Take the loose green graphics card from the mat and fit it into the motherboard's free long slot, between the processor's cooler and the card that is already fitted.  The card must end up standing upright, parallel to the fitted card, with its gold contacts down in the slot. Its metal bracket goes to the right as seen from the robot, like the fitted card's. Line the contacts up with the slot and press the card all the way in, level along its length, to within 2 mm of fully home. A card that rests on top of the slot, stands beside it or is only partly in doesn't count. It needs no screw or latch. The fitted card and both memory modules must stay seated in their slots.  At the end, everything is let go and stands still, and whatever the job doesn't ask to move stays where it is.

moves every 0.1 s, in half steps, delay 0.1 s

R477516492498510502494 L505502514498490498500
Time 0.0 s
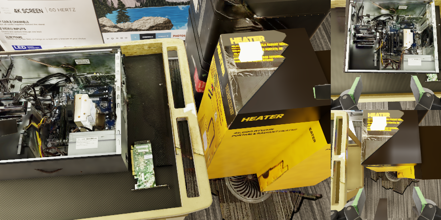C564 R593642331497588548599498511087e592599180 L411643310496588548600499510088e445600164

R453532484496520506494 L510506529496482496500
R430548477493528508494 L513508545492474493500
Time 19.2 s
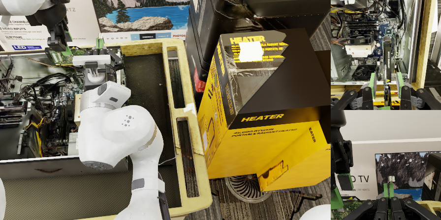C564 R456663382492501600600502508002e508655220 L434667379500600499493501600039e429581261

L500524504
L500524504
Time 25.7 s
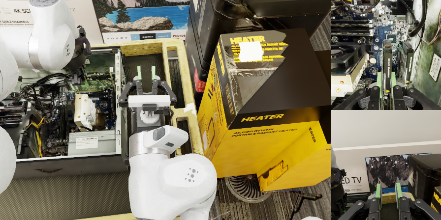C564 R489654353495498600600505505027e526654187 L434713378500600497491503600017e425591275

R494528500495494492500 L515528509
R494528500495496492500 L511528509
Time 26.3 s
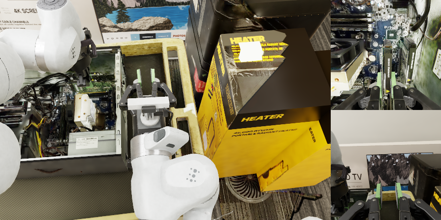C564 R488657352492500600600502508027e526655187 L437715379500600497491503600017e425592277

R500502504 L502522506
R498500504 L502518506
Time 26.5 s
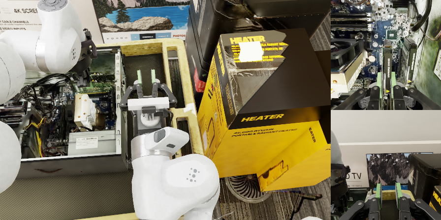C564 R489657352492500600600501508027e526655187 L437716379500600497491503600017e425592277

L501518508
L502516506
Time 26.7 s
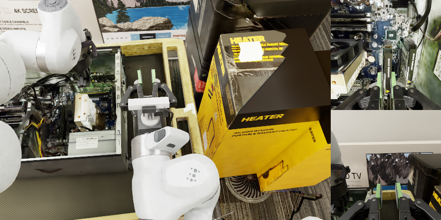C564 R489657352492500600600501508027e526655187 L437717379500600498491502600017e425592277

L502512504
R496500502 L500506502
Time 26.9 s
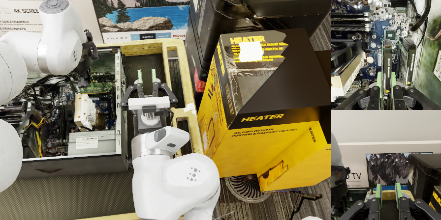C564 R489657353492500600600501508027e526655187 L437718379500600498491502600017e425593278

R496500500
R496500500
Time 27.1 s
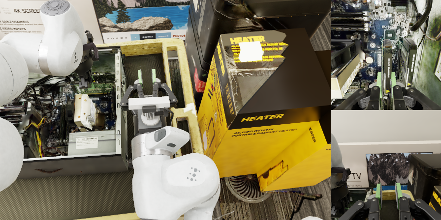C564 R489657353492500600600501508027e526655187 L437719379500600498491502600017e425593278

R496500502 L498496500
L500496500
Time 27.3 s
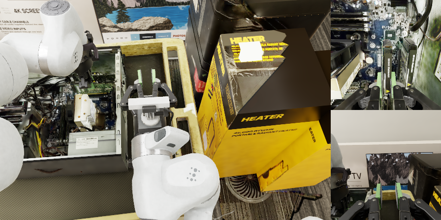C564 R489657353492500600600501508027e526655187 L437719379500600498491502600017e425593279

L500496500
L500496500
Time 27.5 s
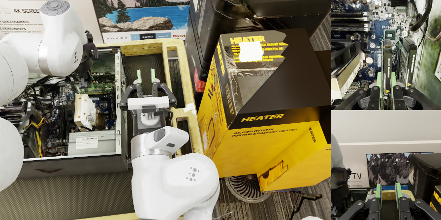C564 R488657353492500600600501508027e525655187 L437719379500600498491502600017e425593279

L500496500
L500496500
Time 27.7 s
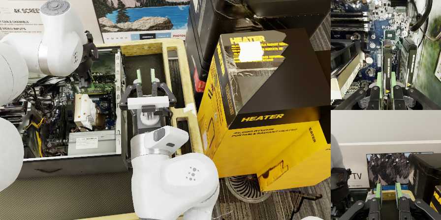C564 R488657353492500600600502508027e525655187 L437719380500600498491502600017e425593279

L500496500
L500496500
L500500500
L500504500
L500510500
L500516500
L500516500
L500522500
L502528500
L502528500
L502528498
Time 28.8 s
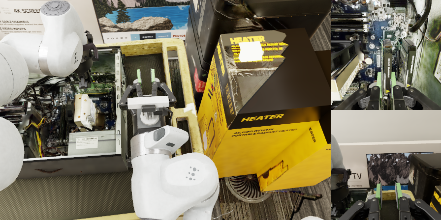C564 R488657353492500600600502508027e525655187 L437720380500600499491501600017e425594279

L500528498
L500526498
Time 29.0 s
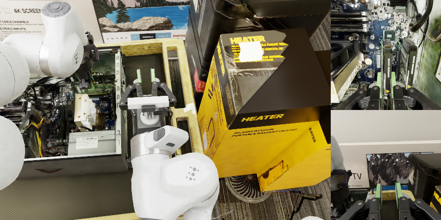C564 R488657353492500600600502508027e525655187 L437721380500600499491501600017e425594279

L500526498
L500524498
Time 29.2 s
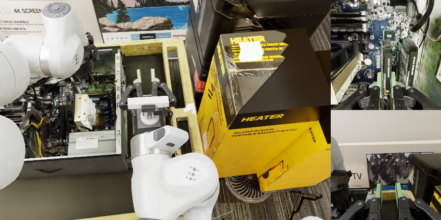C564 R488657353492500600600502508027e525655187 L437721380500600499491501600017e425594279

L500524498
L500524498
L500524498
L500524498
L500524498
L500524498
L500524498
L500524498
L500524498
L500524498
L500524498
L500524498
L500524498502498498490
L500524498
L500524496504500498490
L500524496
L500524496506500498490
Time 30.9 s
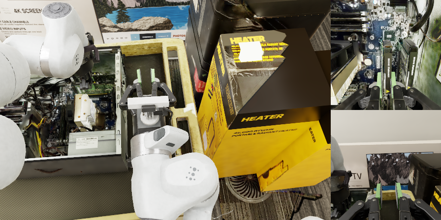C564 R488657353492500600600502508027e525655187 L437721380499600499491501600017e425594279

L500524496506500498490
L500524494506498498490
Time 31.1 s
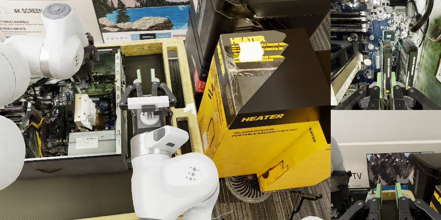C564 R488657353492500600600502508027e525654187 L437721380499600500491500600017e425594279

L500524494506498498490
L500524494506498498490
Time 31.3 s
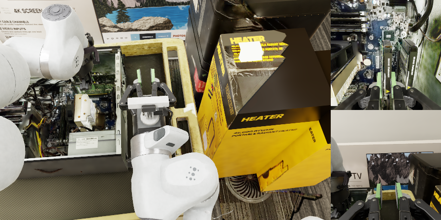C564 R488657353492500600600502508027e525654187 L437721380499600501491499600017e425594279

L500524494
L500520494
